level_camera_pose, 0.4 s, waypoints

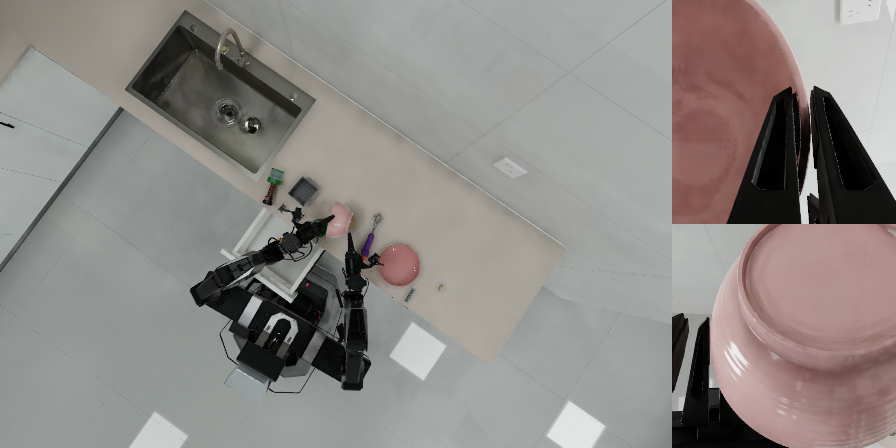R 52 1333 37, -10 0 99, 4 100 0, 93. L -17 1280 104, 83 2 56, 11 -99 -12, 6. Camera 1478, 0 100 6, 100 0 0
R513833259490500599504600500093 L496820276583502556511401488006

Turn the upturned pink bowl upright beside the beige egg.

R514834259490502599503600498093 L496820276583501556510401487000
